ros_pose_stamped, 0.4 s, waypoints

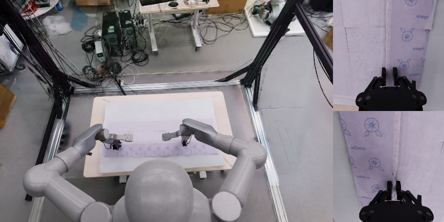R 438 -152 35, 9 3 -100, 100 1 9, 9. L 444 263 37, 12 -21 -97, -99 1 -12, 14. Camera -19 -15 1293, 48 -3 -88, -6 -100 0
right_pose: {position: {x: 0.4381, y: -0.1523, z: 0.0347}, orientation: {x: 0.704, y: 0.709, z: 0.043, w: 0.023}}
right_gripper: {position: 0.0090}
left_pose: {position: {x: 0.4441, y: 0.2629, z: 0.0367}, orientation: {x: 0.694, y: -0.709, z: 0.118, w: 0.033}}
left_gripper: {position: 0.0136}

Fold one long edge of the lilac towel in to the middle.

right_pose: {position: {x: 0.4384, y: -0.1519, z: 0.0354}, orientation: {x: 0.705, y: 0.708, z: 0.045, w: 0.021}}
right_gripper: {position: 0.0000}
left_pose: {position: {x: 0.4342, y: 0.2643, z: 0.0302}, orientation: {x: 0.694, y: -0.710, z: 0.109, w: 0.039}}
left_gripper: {position: 0.0000}
